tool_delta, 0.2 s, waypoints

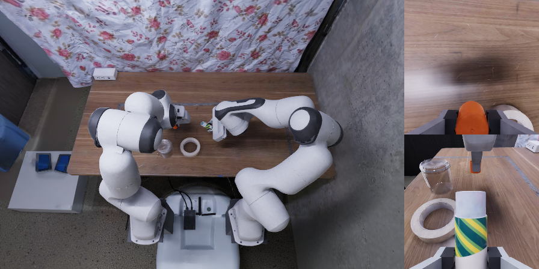R 32 1150 636, -71 70 1, 1 0 100, 26. L -164 1150 648, 15 99 0, 99 -15 -1, 25. Camera 1257, -1 89 46, 100 1 0

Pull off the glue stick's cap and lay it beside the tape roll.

R500500500500500500489 L503472528515500500489
